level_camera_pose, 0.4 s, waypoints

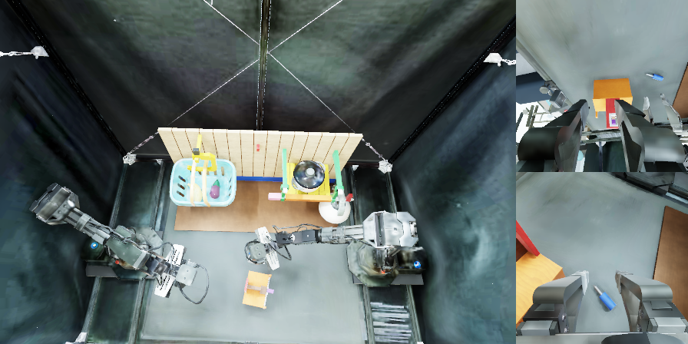R -7 1139 208, -73 67 -13, -33 -17 93, 33. L -200 1025 118, 48 87 -12, 27 -1 96, 27. Camera 1228, 2 90 44, 100 -2 0
R498785302427567487467483593033 L450756279548587488527499596027

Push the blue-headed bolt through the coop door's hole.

R496789302445575463431485571034
